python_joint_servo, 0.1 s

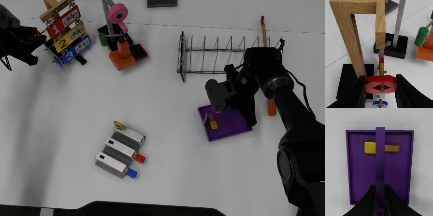R joints 11 117 -87 6 65 -101, 386 -206 109, -3 11 -99, 94 33 1, 8. L joints 18 113 -80 -70 49 101, 507 300 205, 65 -52 -55, -63 -78 -1, 30. Camera 4 -54 954, 40 3 -92, 7 -100 0
right.servo_j([0.193, 2.036, -1.512, 0.109, 1.129, -1.765])
right.gripper.move(0.008)
left.servo_j([0.313, 1.978, -1.394, -1.223, 0.848, 1.759])
left.gripper.move(0.030)

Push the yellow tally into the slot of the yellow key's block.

right.servo_j([0.193, 2.041, -1.509, 0.109, 1.121, -1.768])
right.gripper.move(0.000)
left.servo_j([0.301, 1.988, -1.401, -1.229, 0.836, 1.761])
left.gripper.move(0.000)
